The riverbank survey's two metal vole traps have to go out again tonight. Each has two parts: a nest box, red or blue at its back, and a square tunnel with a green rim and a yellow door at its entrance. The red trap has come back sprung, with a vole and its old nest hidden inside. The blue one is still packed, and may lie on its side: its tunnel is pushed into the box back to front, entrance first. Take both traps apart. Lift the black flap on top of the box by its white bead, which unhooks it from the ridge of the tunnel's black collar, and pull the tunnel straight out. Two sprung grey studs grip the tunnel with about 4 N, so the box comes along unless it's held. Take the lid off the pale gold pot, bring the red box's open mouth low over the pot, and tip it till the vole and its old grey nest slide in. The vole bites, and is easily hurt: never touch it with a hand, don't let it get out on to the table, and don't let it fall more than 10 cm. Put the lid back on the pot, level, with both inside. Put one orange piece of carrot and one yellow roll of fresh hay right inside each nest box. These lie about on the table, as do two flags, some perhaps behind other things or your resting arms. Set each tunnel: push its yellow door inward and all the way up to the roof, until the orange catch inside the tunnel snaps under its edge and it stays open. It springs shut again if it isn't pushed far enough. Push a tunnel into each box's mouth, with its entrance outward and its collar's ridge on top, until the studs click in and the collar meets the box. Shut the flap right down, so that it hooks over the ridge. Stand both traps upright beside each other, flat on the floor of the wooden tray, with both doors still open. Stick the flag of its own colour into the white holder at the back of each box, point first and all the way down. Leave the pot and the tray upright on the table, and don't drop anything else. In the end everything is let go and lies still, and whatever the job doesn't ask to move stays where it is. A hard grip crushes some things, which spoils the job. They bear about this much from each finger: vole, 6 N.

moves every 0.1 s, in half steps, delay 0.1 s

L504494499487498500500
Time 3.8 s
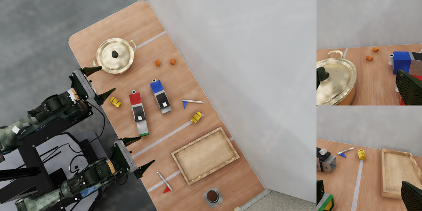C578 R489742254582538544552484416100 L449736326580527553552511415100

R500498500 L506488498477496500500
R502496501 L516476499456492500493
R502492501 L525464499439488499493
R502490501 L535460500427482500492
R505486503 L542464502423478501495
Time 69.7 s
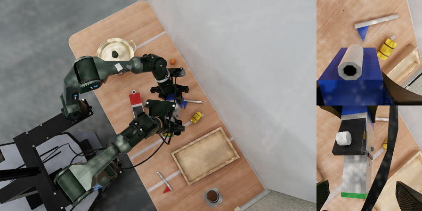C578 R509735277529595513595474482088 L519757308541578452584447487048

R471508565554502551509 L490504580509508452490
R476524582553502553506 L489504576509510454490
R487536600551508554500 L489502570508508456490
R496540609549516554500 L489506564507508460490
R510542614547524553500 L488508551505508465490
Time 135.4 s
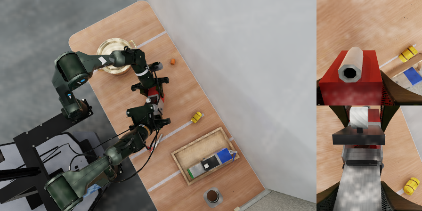C578 R497749287529584546592462512042 L499759312540575448590459510048

R491478467484506501490 L502500506
R492478467483506499490 L503502510
R493480469485506498490 L503504512
R494482471485504500490 L503502512
R495486470494500502490 L502502508
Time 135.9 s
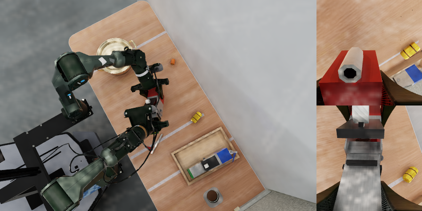C578 R496746282531588537592463511042 L499759311539575447591459509048

R496488472502496501490 L503500503
R498490480506496500490
R502488485510496499490 L498500494
R506488486512496499490 L498500494
R506488484514496498490 L498500494
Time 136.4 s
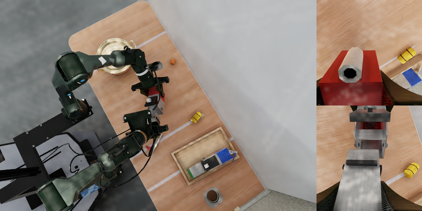C578 R495745277529588538592464513042 L499759313541576449590458511048

R506488486514496498490 L498500494
R504488486512496499490 L498500494
R502490491508498498490 L499500496
R501492496
R501492498
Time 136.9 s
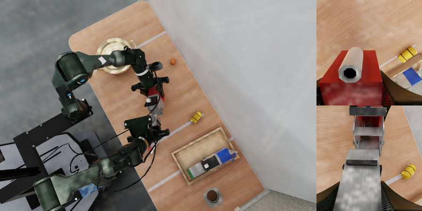C578 R496744275528585545592462514042 L499759312541575449590458510048

R501492498
R503492497
R503492497
R501494498
R500494500
hold
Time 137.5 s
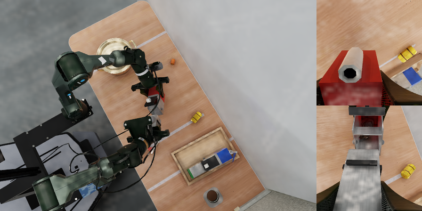C578 R496744275528584546592462513042 L499759312541575448590458510048

hold
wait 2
R497506511504502499490 L514494519504492493490
R495512524505504496490 L528488538509486487490
R476528553518512497490 L532474561518480482490
R460542576527518499490 L532462580524474483490
